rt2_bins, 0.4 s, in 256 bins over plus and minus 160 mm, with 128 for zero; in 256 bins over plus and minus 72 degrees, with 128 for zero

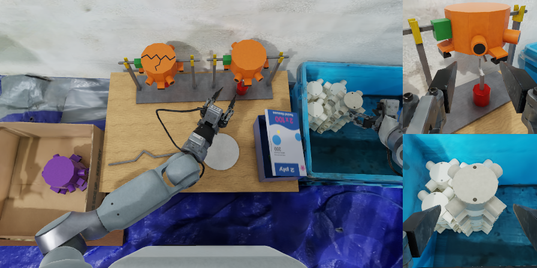R 484 -522 294, 67 0 -74, -1 -100 0, 78. L 526 -74 351, 87 -47 -13, -48 -88 -2, 46. Camera 143 1 1184, 28 1 -96, 0 -100 -2

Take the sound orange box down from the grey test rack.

0 128 128 128 128 128 128 56 130 126 128 128 128 128 141
